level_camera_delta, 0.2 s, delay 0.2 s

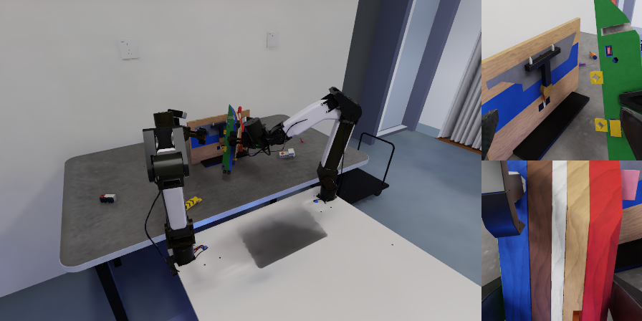R -23 487 1029, -55 33 76, 82 35 45, 62. L -173 414 961, 41 23 88, 90 0 -43, 88. Camera 666, 0 49 87, 100 0 0

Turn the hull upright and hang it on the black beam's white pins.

R483495521484510535459 L500500500500500500501
